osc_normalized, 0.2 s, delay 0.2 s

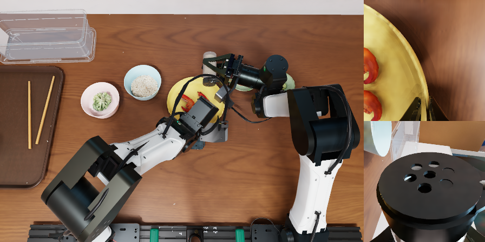R 467 -34 138, 30 95 2, -12 2 99, 37. L 310 -9 23, 39 -23 -89, -92 -2 -39, 6. Camera 61 35 790, 34 0 -94, 1 -100 0

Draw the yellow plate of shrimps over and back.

[-0.002, 0.010, 0.032, 0.017, 0.045, -0.009, 1.00, 0.000, 0.000, 0.000, 0.000, 0.000, 0.000, 0.94]
